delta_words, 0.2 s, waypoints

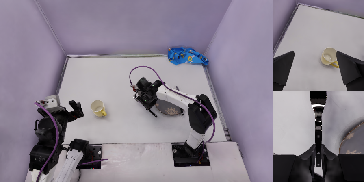R 77 860 401, -17 97 15, 72 2 69, 12. L -317 644 310, -14 21 97, 98 -13 17, 91. Camera 936, 1 85 52, 100 -1 0

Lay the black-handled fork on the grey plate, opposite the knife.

R right 42 up 14 away 28 tipaway 1 cw 22 close 12 L right 0
